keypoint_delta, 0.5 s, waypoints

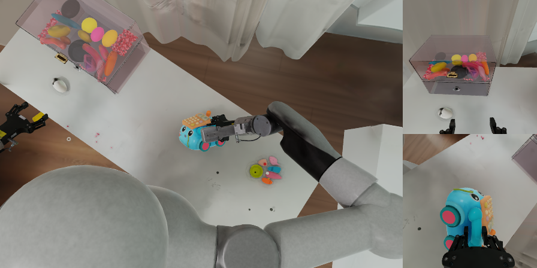R 37 948 119, -61 79 4, -18 -19 96, 27. L -531 867 164, 41 57 71, 86 0 -50, 69. Camera 1123, 0 99 11, 100 0 0

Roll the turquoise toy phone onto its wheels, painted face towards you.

R518527474475478551479476493
